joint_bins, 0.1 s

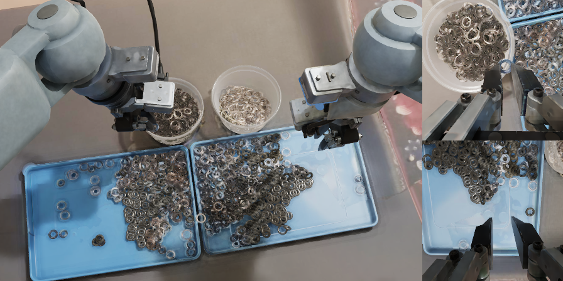R joints 0 39 -50 93 -1 -34 -70, 456 -208 99, 1 13 -99, 100 8 3, 21. L joints 1 -58 45 -77 2 29 69, 525 58 95, 2 -28 -96, -98 17 -7, 12. Camera 100 19 1023, 38 -5 -92, -14 -99 0

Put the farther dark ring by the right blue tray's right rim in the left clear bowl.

124 124 125 128 125 128 133 58 127 123 128 135 128 126 128 18
